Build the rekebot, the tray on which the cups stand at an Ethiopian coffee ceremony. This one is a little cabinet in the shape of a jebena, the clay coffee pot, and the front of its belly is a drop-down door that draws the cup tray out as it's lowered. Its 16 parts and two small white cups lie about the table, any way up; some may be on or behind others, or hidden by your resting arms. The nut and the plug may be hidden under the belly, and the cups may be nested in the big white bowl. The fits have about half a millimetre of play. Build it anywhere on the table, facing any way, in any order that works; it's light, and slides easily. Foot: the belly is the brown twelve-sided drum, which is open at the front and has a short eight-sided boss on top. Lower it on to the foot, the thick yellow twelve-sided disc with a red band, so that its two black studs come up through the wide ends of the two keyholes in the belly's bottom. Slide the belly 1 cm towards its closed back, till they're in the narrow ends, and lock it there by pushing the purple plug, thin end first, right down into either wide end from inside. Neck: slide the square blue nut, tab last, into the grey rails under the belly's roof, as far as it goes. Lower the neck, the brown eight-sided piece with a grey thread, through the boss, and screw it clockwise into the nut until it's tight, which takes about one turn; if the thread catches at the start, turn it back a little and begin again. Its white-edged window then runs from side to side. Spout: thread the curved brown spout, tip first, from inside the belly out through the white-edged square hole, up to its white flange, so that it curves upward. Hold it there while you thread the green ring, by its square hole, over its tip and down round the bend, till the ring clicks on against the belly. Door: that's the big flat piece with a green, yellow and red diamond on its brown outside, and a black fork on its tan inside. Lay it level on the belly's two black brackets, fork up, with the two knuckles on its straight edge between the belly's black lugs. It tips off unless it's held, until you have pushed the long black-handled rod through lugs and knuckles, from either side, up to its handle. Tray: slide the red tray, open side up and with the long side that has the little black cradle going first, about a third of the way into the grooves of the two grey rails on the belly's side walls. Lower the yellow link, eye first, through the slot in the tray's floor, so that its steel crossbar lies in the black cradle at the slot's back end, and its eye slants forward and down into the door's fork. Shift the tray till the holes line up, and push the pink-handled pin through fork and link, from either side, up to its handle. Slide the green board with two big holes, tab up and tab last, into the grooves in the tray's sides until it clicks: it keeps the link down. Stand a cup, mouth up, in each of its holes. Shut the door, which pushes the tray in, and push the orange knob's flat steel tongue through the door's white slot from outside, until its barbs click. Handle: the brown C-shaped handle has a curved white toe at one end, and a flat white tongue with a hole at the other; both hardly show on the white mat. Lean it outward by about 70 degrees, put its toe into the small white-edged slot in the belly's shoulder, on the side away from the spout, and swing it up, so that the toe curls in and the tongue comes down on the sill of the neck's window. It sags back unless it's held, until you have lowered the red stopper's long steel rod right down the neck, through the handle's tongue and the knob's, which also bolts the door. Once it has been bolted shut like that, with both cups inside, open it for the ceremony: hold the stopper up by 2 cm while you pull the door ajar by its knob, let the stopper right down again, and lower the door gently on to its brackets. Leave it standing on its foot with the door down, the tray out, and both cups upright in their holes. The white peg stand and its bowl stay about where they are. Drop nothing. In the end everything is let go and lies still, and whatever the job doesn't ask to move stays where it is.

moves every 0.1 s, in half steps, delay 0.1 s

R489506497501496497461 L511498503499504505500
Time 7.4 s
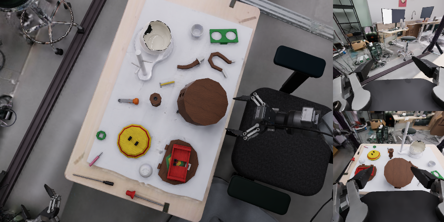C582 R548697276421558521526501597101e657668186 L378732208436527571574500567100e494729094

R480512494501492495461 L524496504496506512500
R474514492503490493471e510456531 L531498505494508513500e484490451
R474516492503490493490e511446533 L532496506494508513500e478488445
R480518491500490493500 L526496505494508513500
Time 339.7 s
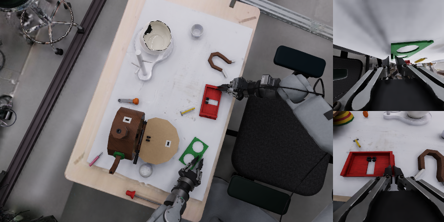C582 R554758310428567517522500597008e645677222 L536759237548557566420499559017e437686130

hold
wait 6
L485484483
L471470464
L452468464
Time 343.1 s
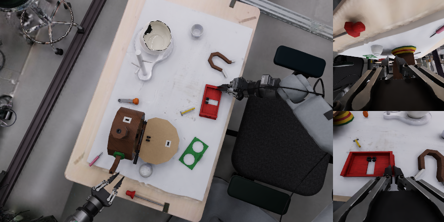C582 R554758310428567517522500597008e645677222 L456746222556553564424500565019e422658097

L424506506
L423508507503500498500
L425508508
L424514509502500499500
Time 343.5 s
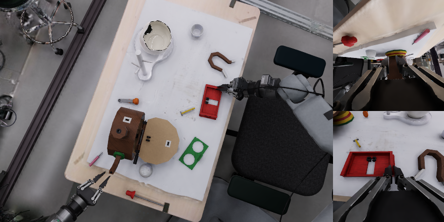C582 R554758310428567517522500597008e645677222 L440748222558550564425500567019e423660102

L425512511502502499500
L450508507
L456510508503498501500
L460512508
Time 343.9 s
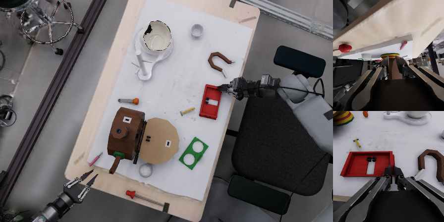C582 R554758310428567517522500597008e645677222 L431750224559550564426500568019e424663108

L456516508
L468508505
L477508505502500499500
L482508504
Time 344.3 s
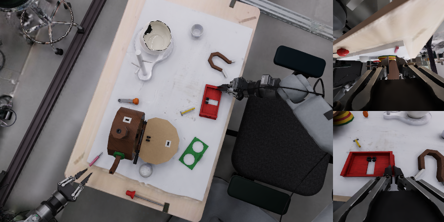C582 R554758310428567517522500597008e645677222 L424752225559549564426500568019e425667113

L479510504
L480508503
L483506503503500501500
L485506502
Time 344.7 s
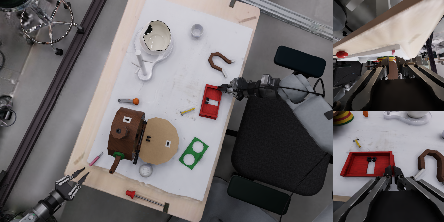C582 R554758310428567517522500597008e645677222 L421754225560548564427500568019e426670117

L485506502
L485506502
L492502502
L497500502
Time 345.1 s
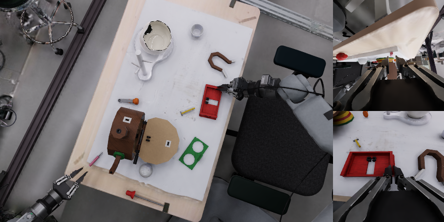C582 R554758310428567517522500597008e645677222 L419756225560548564427500568019e428672120

hold
hold
R500488500
R500476500
R497468499
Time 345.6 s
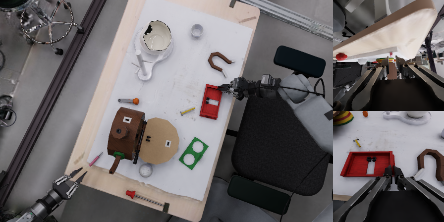C582 R554757310428568517523500597008e645676221 L419756226559548565427500568019e428672120

R497468499
R497468499
R497466499
R497466499
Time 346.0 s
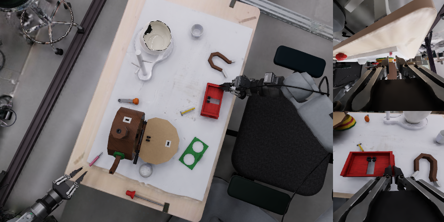C582 R555752310428568517523500597008e646674220 L419755226559548565427499568019e428672120

R497466499
R497468499
R496476498
R496488498
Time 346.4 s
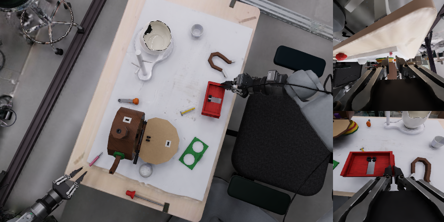C582 R555746311428568517523500597008e647673220 L419755226559548565427499568019e428672120

R497496499
hold
hold
R491494501e500500500
R469484503504500502492e500492507
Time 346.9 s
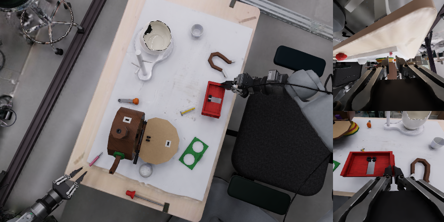C582 R554745310428567517523500597008e648672220 L419755226559548565427499568019e428672120

R437470501508498505492e499482517
R410462491510496505492e496472528
R391458482510496505493e493466535
R375458464506496506493e490460541
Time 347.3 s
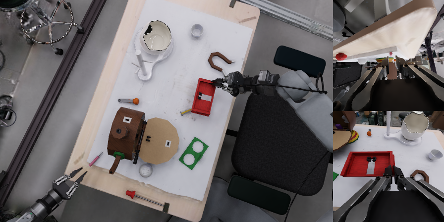C582 R541739312426564521524495597008e647669224 L419755226559548565427499568019e428672120

R368462445504496507493e485458544
R372472424503496505493e483456545
R382482406498496501493e479456546
R394492391495496499493e474458546
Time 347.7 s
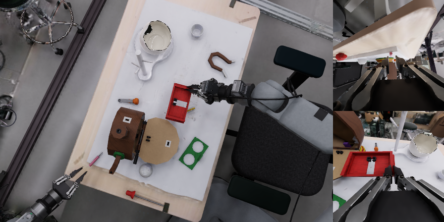C582 R516731302424560524524493597008e644660233 L419755226559548565427499568019e428672120

R410500386493496497493e473462544
R431510383492496495493e473466540
R450512390491498494493e474472534
R467514403491498494493e477478528
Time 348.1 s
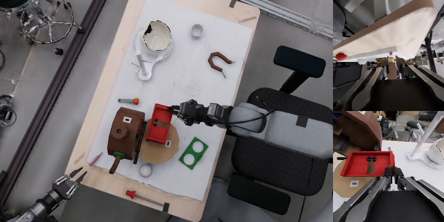C582 R499732282425563521525497597008e639653241 L419755226559548565427499568019e428672120

R478512425494496494493e482484520
R488508453e489490513
R495502480e496496505
R499498494
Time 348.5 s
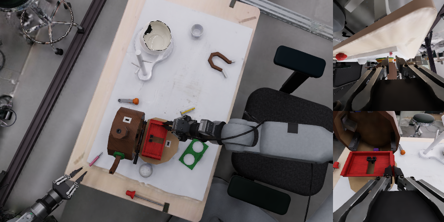C582 R496734269428567518523499597008e635650245 L419755226559548565427499568019e428672120

R497496499
R497496499
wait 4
R496498500
R492500502
R489500502
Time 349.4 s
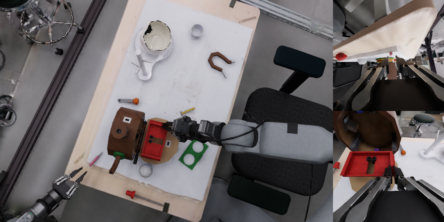C582 R495734269427566518523499597008e635649246 L419755226559548565427499568019e428672120

R491502505
R493502504
R493502504
R490502503
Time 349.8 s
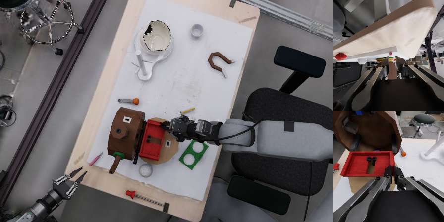C582 R493734269427566518523499597008e633648248 L419755226559548565427499568019e428672120

R490500503
R497500502
R499502503
hold
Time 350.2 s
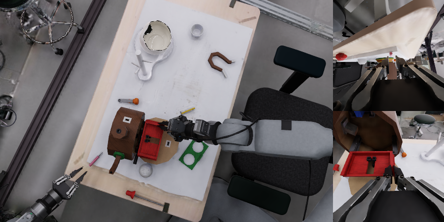C582 R492734270427566518523499597008e631647250 L419755226559548565427499568019e428672121

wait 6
L509506506
L517510516
L516510511
L514510508
L510512508
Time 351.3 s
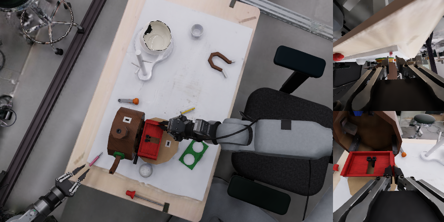C582 R492734270427566518523499597008e631647250 L421756228560547565427499568019e428673122

L512512509
L509510504
L507510503
L509512506
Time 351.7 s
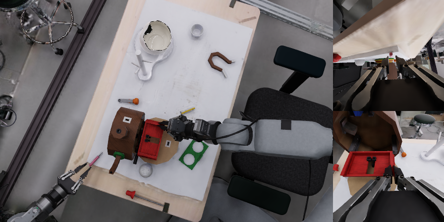C582 R492734270427566518523499597008e631647250 L423757230559547565427499568019e429673123

L511514507
L508512505
L503508501499500498481
L501506497499500498481
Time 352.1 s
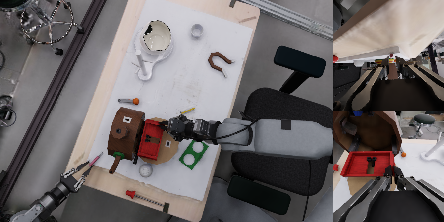C582 R492734270427566518523499597008e631647250 L424758232560547565427499568015e429674124

L498506497500498500490
L499504498498498501492
L501504497498500501492
L501504497498500501492
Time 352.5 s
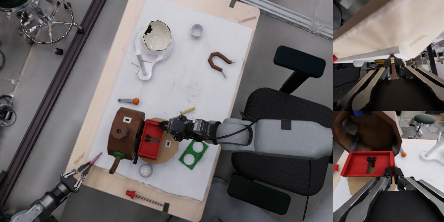C582 R492734270427566518523499597008e631647250 L424759232559547565426499568009e430674124

L500504496
L500504496
L498504497
L498504497
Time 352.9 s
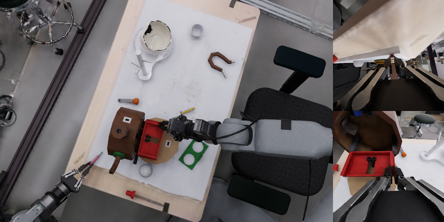C582 R492734270427566518523499597008e631647250 L425759232559547565426499568009e430674123

L498504497
L498504497
L498504497
L498504497
L498504497
L498504497
L499504498
L499504498
hold
L499502498500500500514
L499502498500500500508
L501502497500500500505
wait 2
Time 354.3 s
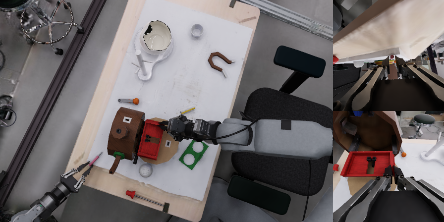C582 R492734270427566518523499597008e631647250 L424759231559548565426499568016e430674124

hold
L501500502
L501504502
hold
L504498502
L504498502500502500484
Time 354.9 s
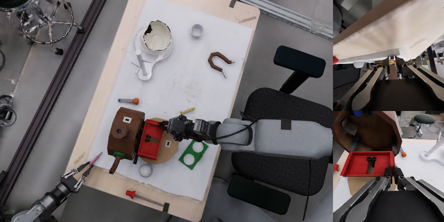C582 R492734270427566518523499597008e631647250 L424760231559548565426499567016e430675124

L504498502500502500484
L501498502502500499492
L501498502502500499492
L501498502500500500492
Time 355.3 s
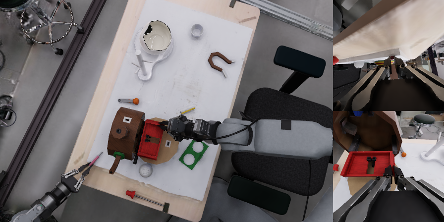C582 R492734270427566518523499597008e631647250 L424760231559548565426499568009e430675124

hold
hold
hold
hold
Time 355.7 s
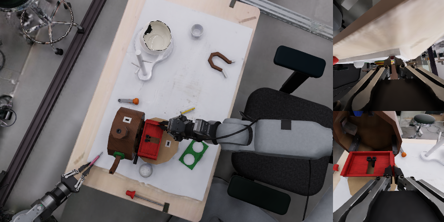C582 R492734270427566518523499597008e631647250 L424760231559548565426500568009e429674123

L500474500
L500452500
L499430503
L504422502
L504450502
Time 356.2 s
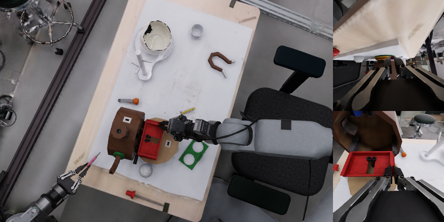C582 R492734270427566518523499597008e631647250 L424750231559548565426500567009e427669119

L504482502
L505500501
hold
hold
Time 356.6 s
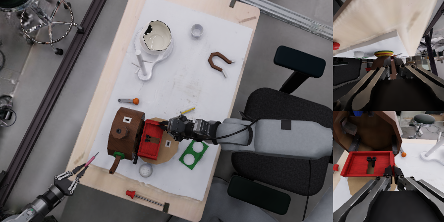C582 R492734270427566518523499597008e631647250 L424746231559548565426499568009e425665117

L501498502e499498498
L500488507504498502492e496486493
L497474511507494508492e489466481
L496462509507492512492e484448470
L501454506509492511492e484436465
L507452500509488511492e485430460
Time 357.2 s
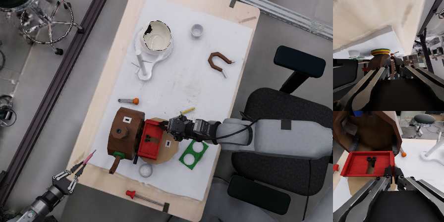C582 R492734270427566518523499597008e631647250 L423741234552548571423492563009e423658112

L509454488508484509492e489424451
L516454476509482506492e493424446
L518458468509480504492e498426443
L520462460507478500492e502432442
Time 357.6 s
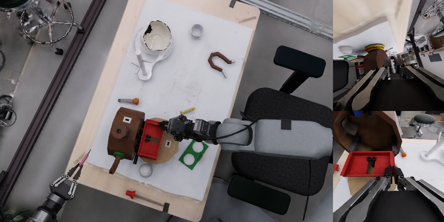C582 R492734270427566518523499597008e631647250 L423732232538545580415483550009e421644103

L519468454505476497492e506440445
L518470456505478497492e509448450
L517476459504480495492e509458457
L514480468504484495492e508470467
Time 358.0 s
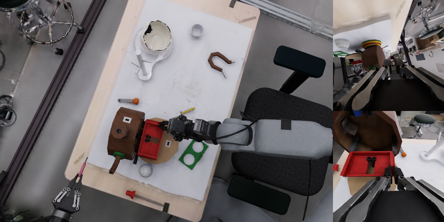C582 R492734270427566518523499597008e631647250 L424725224523542588407482533009e422632093

L511488479501492497492e506482480
L506494491e502492492
L500494500
hold
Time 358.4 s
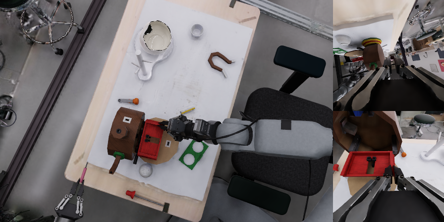C582 R492734270427566518523499597008e631647250 L426724221520541589406483528009e423629089

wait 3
L510506501e499502503
L546524502498498497492e497504514
L598546499496498493492e495506531
L644560490493500488492e494508544
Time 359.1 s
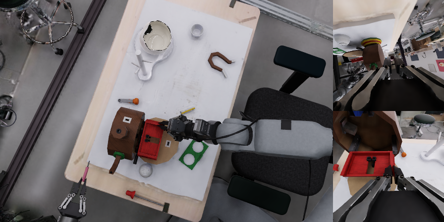C582 R492734270427566518523499597008e631647250 L430726221517541590405484526009e423629091

L664564477489500486492e494512548
L664556466489500486492e495512550
L651546455488500488492e496512547
L621534457489500490492e499510536
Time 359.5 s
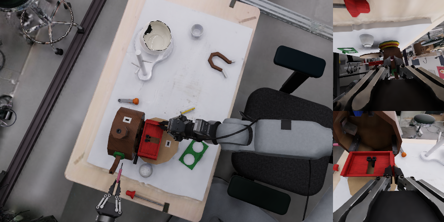C582 R492734270427566518523499597008e631647250 L459737217518545587403492524009e422631100

L579520468493500492492e498508524
L536508485e499504510
L510502497
hold
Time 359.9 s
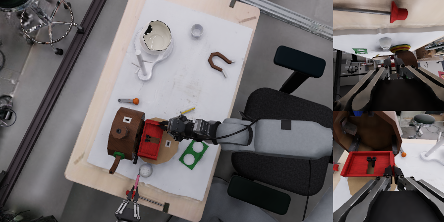C582 R492734270427566518523499597008e631647250 L472741212519548586403497524009e422632104

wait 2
L505504509
L506508517
L505508520
L503506517
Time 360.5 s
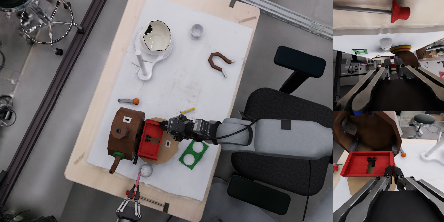C582 R492734270427566518523499597008e631647250 L473742214520548585403497524009e422633106

L502506515e497518499
L502504515e498518497
L502504515
L503504512
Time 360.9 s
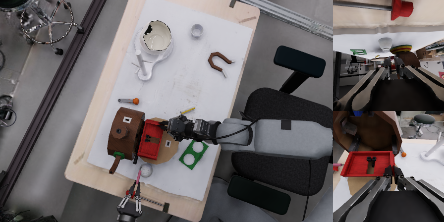C582 R492734270427566518523499597008e631647250 L473743216519548586403497524009e421636107

L503502505
hold
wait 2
R497500502
R494498501
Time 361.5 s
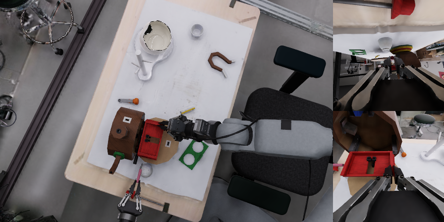C582 R492734270427566518523499597008e631647250 L474744217520548586403497524009e421637108

R492498502
R492500502
R495500503
hold
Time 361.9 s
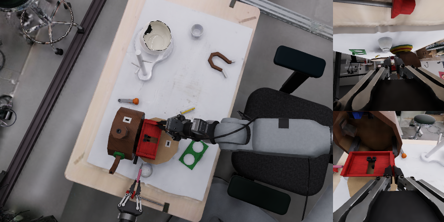C582 R490734270427566518523499597008e629645251 L474744217520548586403497524009e421637108

hold
hold
R497500502
R492500502
R494500501
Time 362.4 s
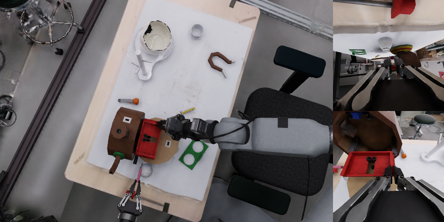C582 R490734270427566518523499597008e628645252 L474744217520548586403497524009e421637108

R497502499
R496502500
R496502500
R496502500
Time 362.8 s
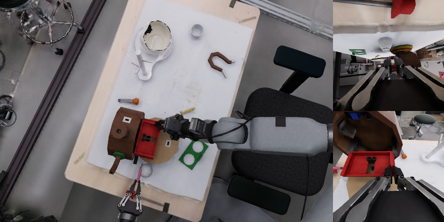C582 R489734271427566518523499597008e626644253 L474744217520548586403497524009e421637108

R494500501
R494498501
R494498501
R494500501
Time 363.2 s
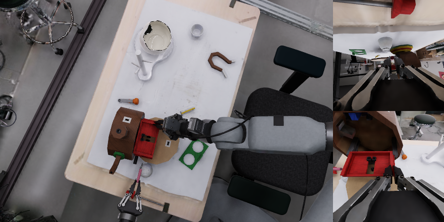C582 R488734271427566518523499597008e625643254 L474744217520548586403497524009e421637108

R496500500
hold
hold
hold
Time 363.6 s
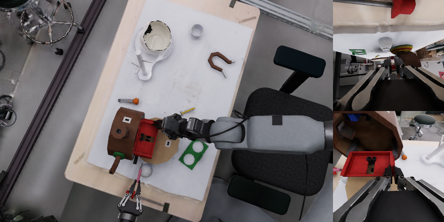C582 R487734271427566518523499597008e624642255 L474744217520548586403497524009e421637108

R496500500
R492500502
R490500503
R492500502
R492500502
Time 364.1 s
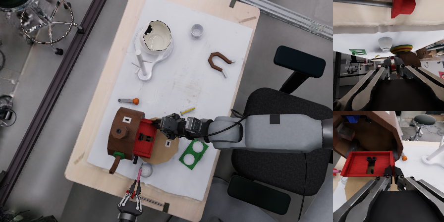C582 R486734271427566518523499597008e622641256 L474744217520548586403497524009e421637108

R494500501
R494500501
R492500502
R490500503
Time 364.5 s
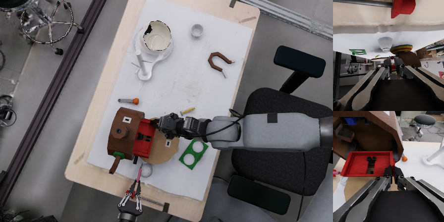C582 R484734272427566518523499597008e620640258 L474744217520548586403497524009e421637108

R492500502
R492500502
R494500501
hold
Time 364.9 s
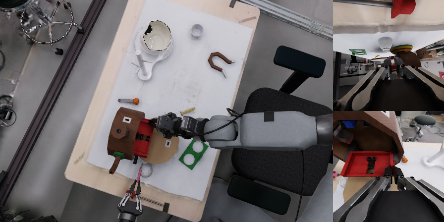C582 R482734272427566518523499597008e618639259 L474744217520548586403497524009e421637108

hold
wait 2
R500500500500502500514
R500500500500502500510
R500500500500500500508
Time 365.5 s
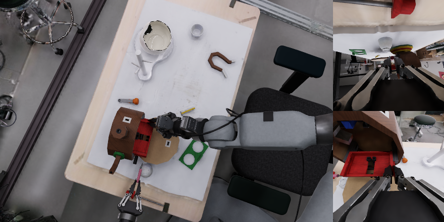C582 R482734272427566518524499597012e617639259 L474744217520548586403497524009e421637108

hold
hold
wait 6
R508492498
R517484494
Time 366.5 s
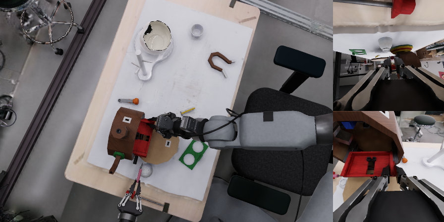C582 R483734272428566518524499597017e618640259 L474744217520548586403497524009e421637108

R519478493
R518476491
R516478492
R506478491505488501500
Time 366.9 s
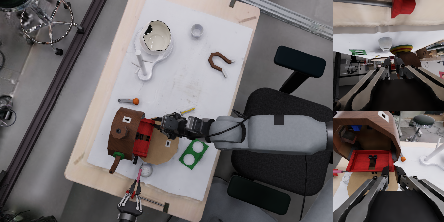C582 R487731271428567518524499597017e625643254 L474744217520548586403497524009e421637108

R502480492512478500500
R500488500515476498500
R498496501517474497500
R501500502517472494500
